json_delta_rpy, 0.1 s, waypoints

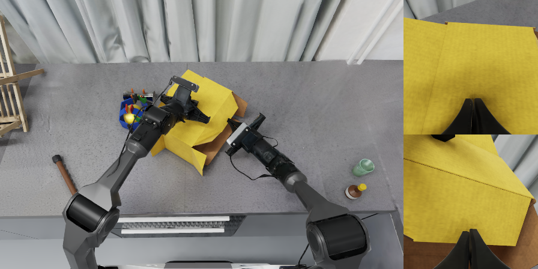R 452 -106 109, 79 55 -26, 60 -65 47, 0. L 493 10 154, 66 -38 -65, -51 -86 0, 0. Camera 6 -14 864, 47 0 -88, 0 -100 0

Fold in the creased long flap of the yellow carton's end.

{"right": {"position": {"x": 9.2, "y": 6.1, "z": 3.9}, "rotation": {"roll": 10.5, "pitch": 1.5, "yaw": -1.5}}, "left": {"position": {"x": -7.3, "y": 6.3, "z": -6.1}, "rotation": {"roll": 1.1, "pitch": 2.6, "yaw": 0.2}}}
